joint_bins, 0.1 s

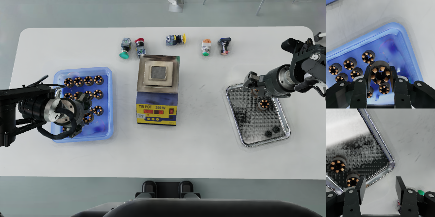R joints 90 -41 -30 72 -12 34 -27, 413 -263 129, 16 22 -96, 27 93 25, 49. L joints -101 44 44 -104 -37 21 26, 320 271 109, 15 -4 -99, -93 32 -16, 34. Camera 135 1 859, 28 3 -96, 2 -100 -3

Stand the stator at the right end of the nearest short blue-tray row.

125 127 125 129 114 123 133 144 136 127 128 137 122 127 129 65
